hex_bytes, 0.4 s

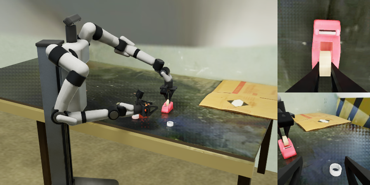R 84 701 1698, 88 0 47, 47 0 -88, 63. L 194 761 1947, 1 100 1, -92 1 40, 17. Camera 830, 0 34 94, 100 0 0

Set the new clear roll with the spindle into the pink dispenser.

8008008008008008004A18187DD79E82E7F1868FFF
